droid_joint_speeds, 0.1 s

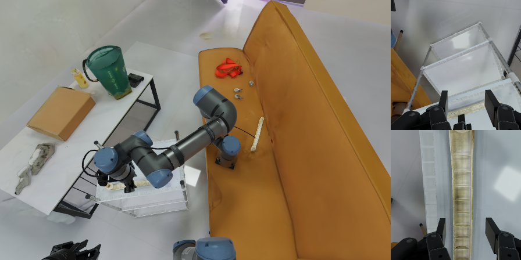R joints -28 -102 -69 -100 89 32, 393 51 364, 0 -4 -100, 48 -87 3, 48. L joints -65 -75 -76 -127 72 -69, 360 314 505, 3 -34 -94, 100 7 0, 45. Camera 36 181 1231, 18 -49 -85, -94 -34 0

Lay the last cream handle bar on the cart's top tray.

[-0.49, 0.10, -0.09, 0.03, 0.02, -0.07, 0.45, 0.00, 0.00, 0.00, 0.00, 0.00, 0.00, 0.49]
